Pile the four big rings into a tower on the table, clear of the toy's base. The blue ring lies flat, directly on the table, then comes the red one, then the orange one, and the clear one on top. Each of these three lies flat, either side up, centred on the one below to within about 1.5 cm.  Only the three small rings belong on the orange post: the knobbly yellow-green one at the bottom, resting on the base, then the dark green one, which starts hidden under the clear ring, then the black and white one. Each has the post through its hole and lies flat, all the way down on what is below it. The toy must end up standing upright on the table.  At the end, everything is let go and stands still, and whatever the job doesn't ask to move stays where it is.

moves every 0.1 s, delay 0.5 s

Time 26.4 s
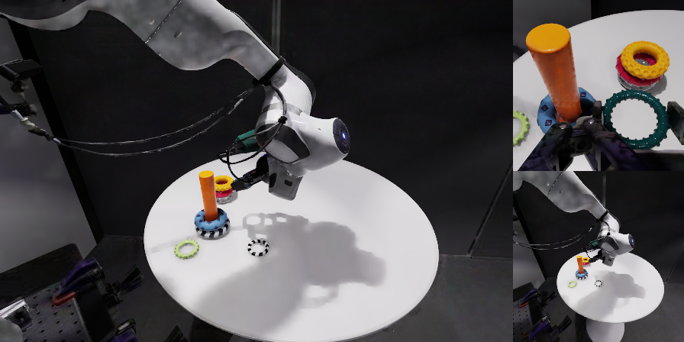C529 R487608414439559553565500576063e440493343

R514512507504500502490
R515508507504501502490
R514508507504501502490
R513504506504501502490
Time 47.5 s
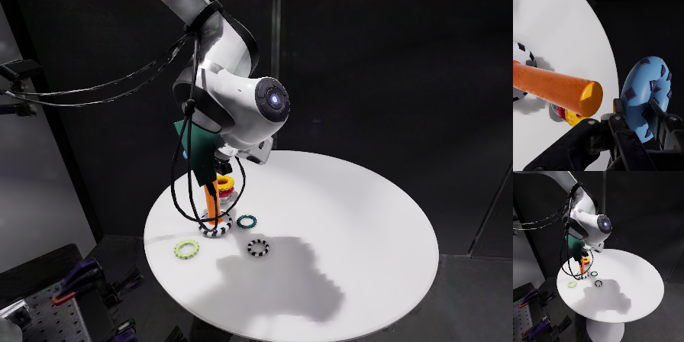C529 R460578415456559568465420548027e411463325

R486584506494517500490
R494584506495515501490
R501570506497511500490
R505556506497508500490
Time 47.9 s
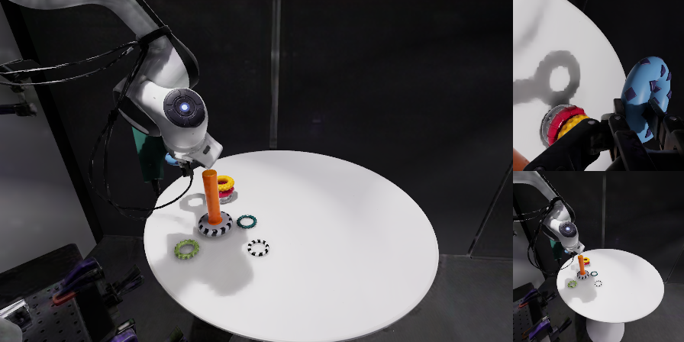C529 R441593427476565572478424561027e404462331

R506539504498504499490
R506525504499502498490
R504515504
R502511503
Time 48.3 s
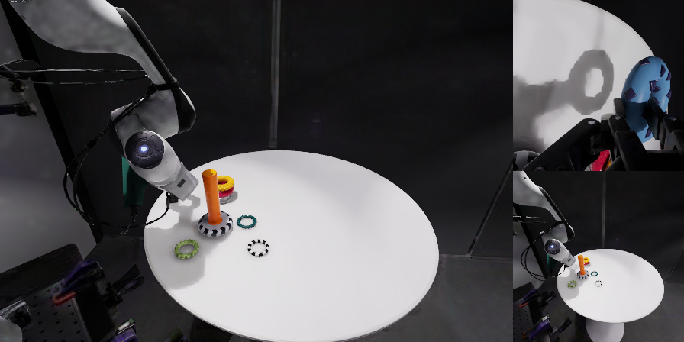C529 R436617428488568572490427567027e413470341

R500505502
hold
R500497501
R500497500
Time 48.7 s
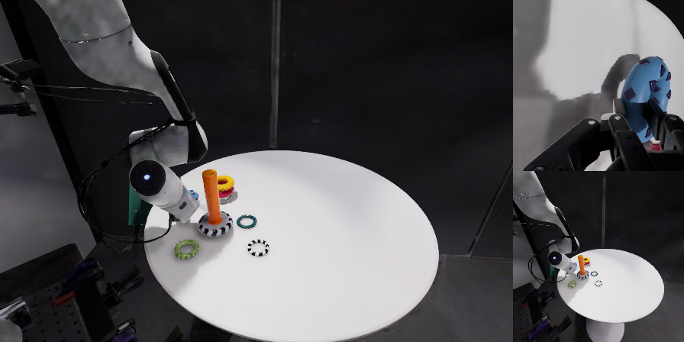C529 R438630428490570571492428569027e422479349

R499497500
R499497500
R499497499499500499514
R499497498499500500510
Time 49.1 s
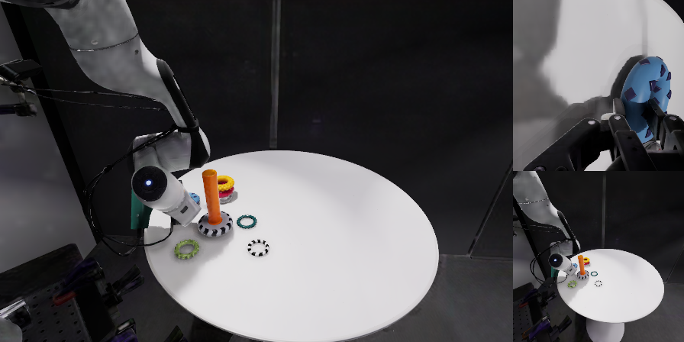C529 R438632429490569571492428569027e423481350

R499497497499500500510
R500497497
R500497497
R500496498
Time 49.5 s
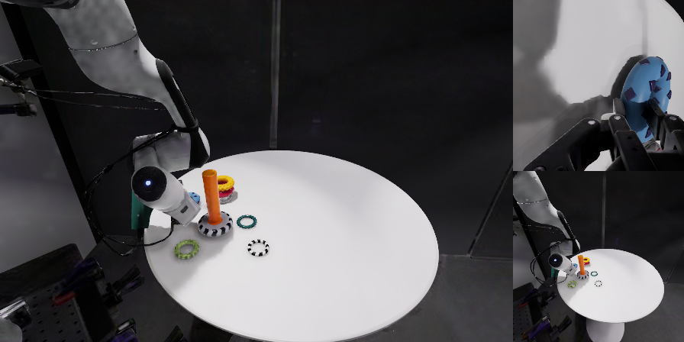C529 R438632429491569572491428569027e422481351

R499496498
R499496499
R498497499
R498498498
